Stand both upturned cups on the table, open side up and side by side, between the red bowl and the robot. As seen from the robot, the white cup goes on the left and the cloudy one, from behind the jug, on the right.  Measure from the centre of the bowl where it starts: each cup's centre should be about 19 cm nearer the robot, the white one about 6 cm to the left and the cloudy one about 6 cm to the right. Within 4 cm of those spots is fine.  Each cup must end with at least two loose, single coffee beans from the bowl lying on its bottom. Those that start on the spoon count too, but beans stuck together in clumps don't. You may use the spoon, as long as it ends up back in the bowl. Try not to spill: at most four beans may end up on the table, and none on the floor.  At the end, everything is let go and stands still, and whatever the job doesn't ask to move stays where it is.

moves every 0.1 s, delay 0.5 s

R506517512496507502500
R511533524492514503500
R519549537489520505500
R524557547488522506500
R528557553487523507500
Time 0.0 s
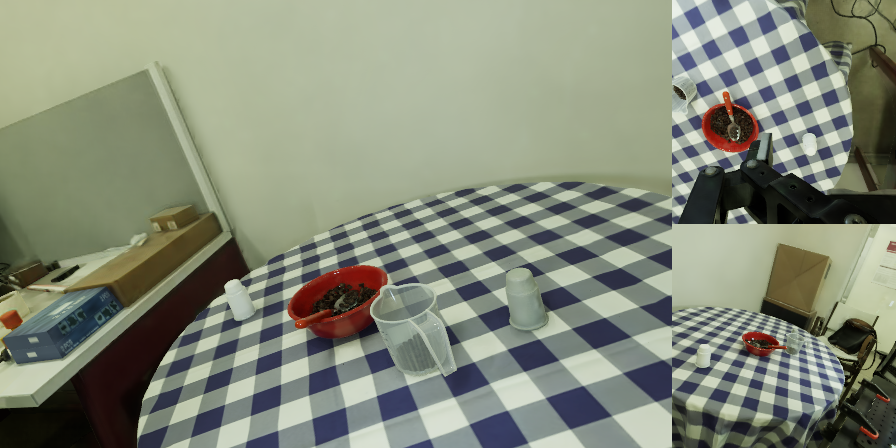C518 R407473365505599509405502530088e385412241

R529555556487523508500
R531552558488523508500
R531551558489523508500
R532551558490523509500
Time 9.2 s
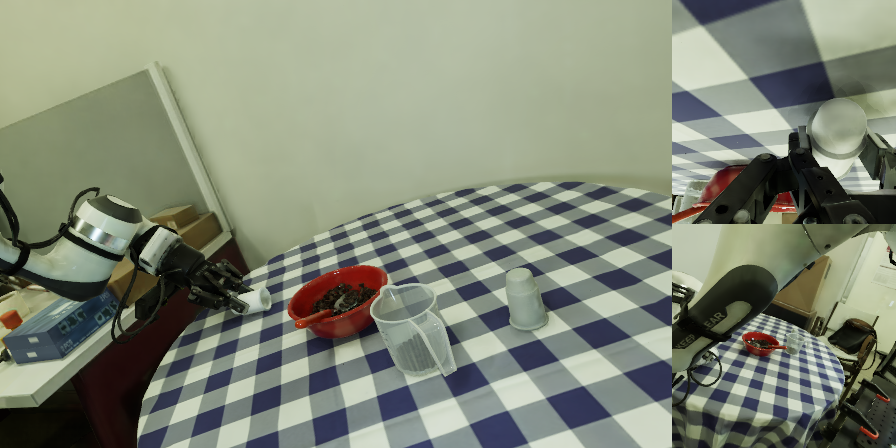C518 R427586439567572484522501597040e374474349

R510495499506503520516
R505492496506502527507
R501488492505502530500
R496484489505501531500
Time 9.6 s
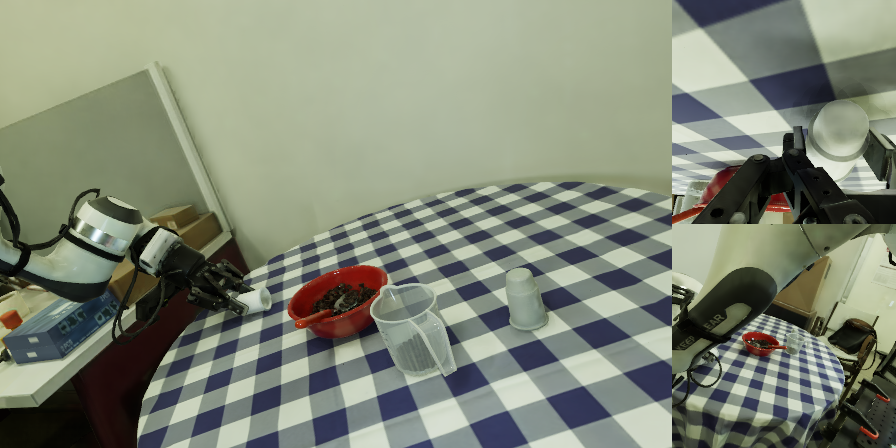C518 R428587439568572483523501597056e376474349

R493484487505500531500
R490485486506500531500
R490486486506500531500
R490487486506499531500
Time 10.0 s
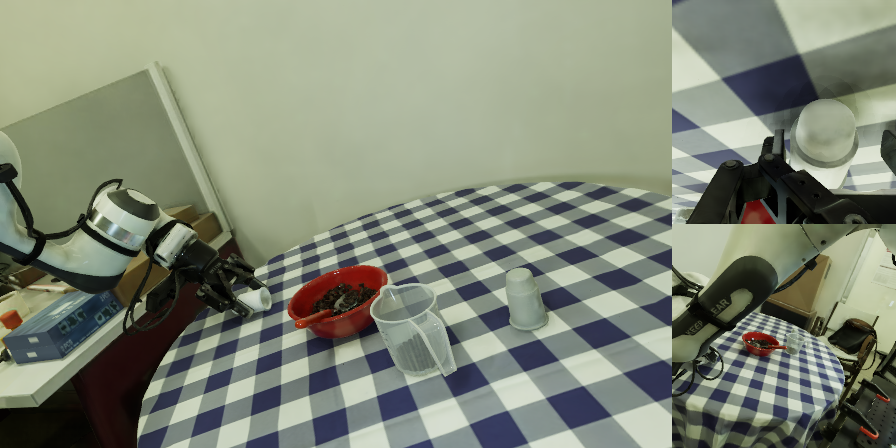C518 R432589442554583488524498597072e382470350

R491486487507499530500
R491486488507499529500
R491486489507499529500
R491487490507499529500
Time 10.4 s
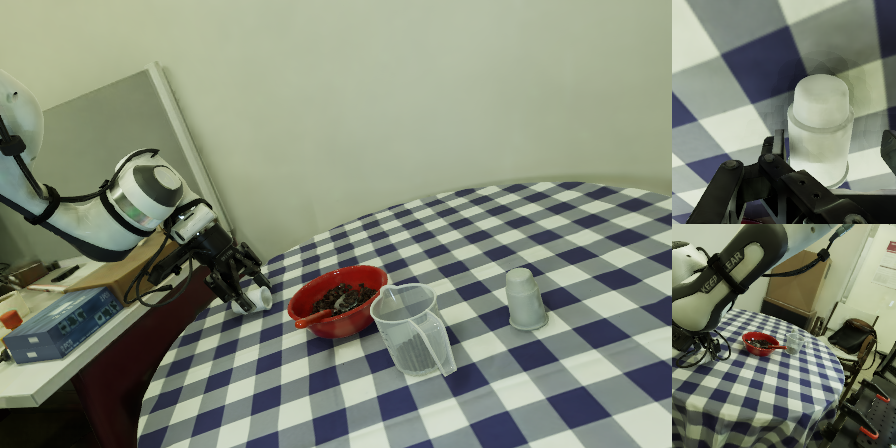C518 R431588442528596493526499597072e394460349

R491488492508498528500
R492488492508498528500
R492489493508498527500
R491491493507499527500
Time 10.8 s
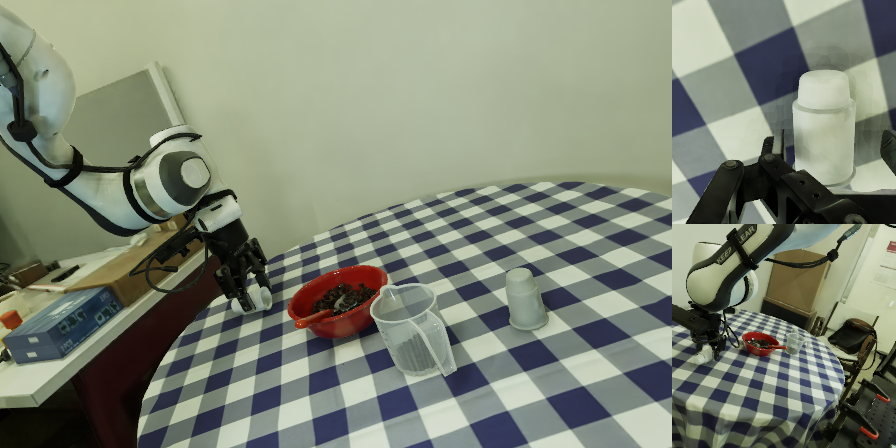C518 R430588441503600499526500596072e406455347

R490494493507498528500
R490497495507498528500
R491499498506498524500
R493501501506498521500
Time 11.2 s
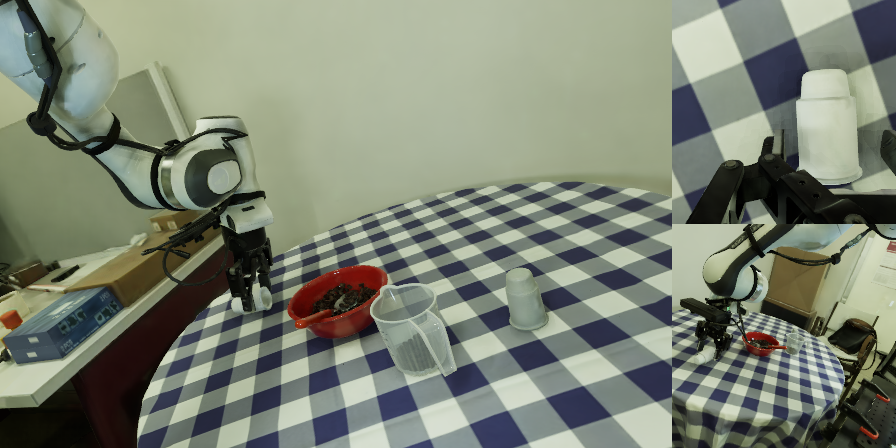C518 R430587441475597507526500596072e421454344

R493499503504498514500
R492496504503498509500
R492493504501498505500
R492490503501498504500
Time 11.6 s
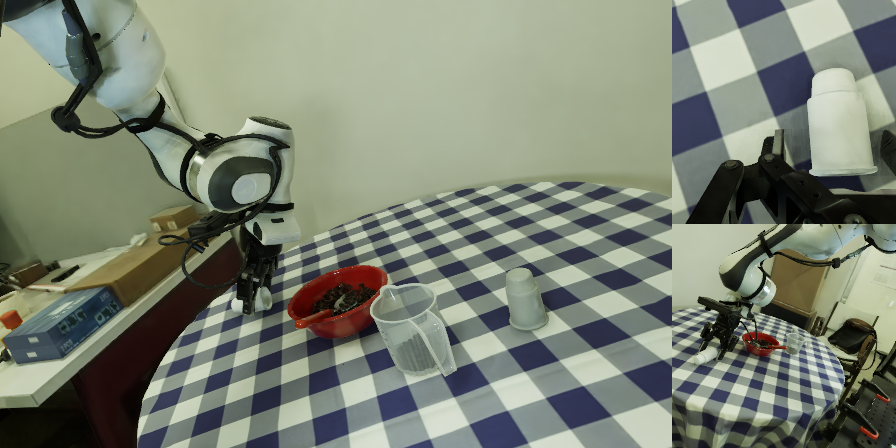C518 R429587439449585514527500596072e434458341

R493490501500498503500
R494491500500498503500
R496493499
R498495499
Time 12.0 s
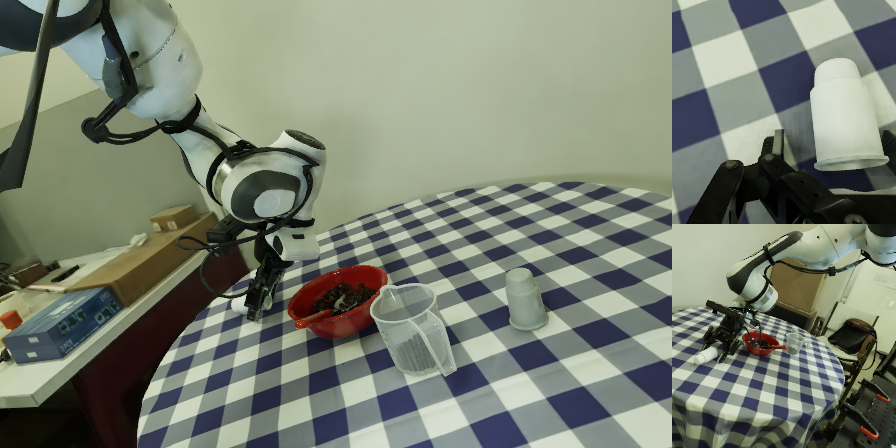C518 R429590439442580516527500596072e440462340

R499497498
R500498498
R501498498
R501498498
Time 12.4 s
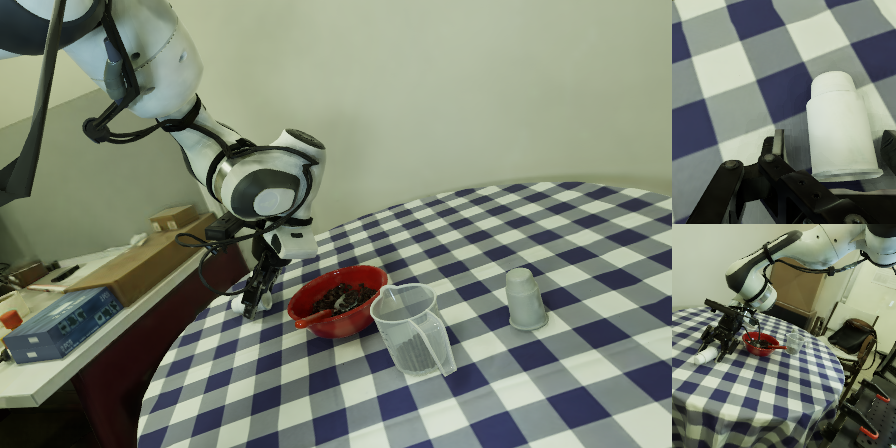C518 R427588440439578516526500597072e440463340

R500498499
R500498499
R499499499
hold
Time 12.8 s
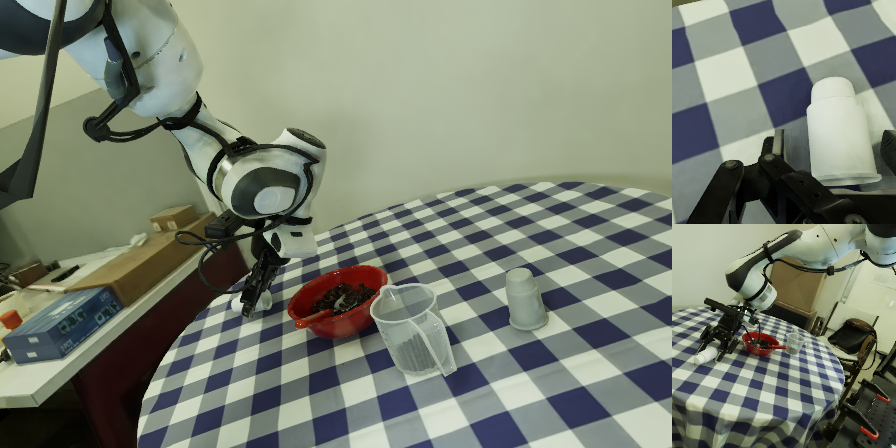C518 R427587440439577516525500597072e440463340

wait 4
R496499501
R493498503
R493499503
R495500502
R497501501499500499460
R498501500499501499460
R499501500499501499460
R499501500499501499460
R502493497497503492460
R504486493495505484460
